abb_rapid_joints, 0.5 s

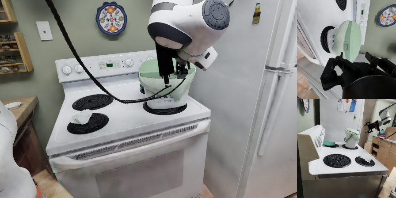R joints -23 -4 -6 -121 71 116 -21, 604 -117 253, 63 63 -47, 33 33 88, 87. Camera 7 -445 396, 71 57 -40, 61 -79 -6
MoveAbsJ [-22.6,-3.9,-6.4,-121.5,71.0,115.7,-20.7], vmax, fine, tool0;
g_MoveTo 86.8;

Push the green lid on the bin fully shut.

Stop;
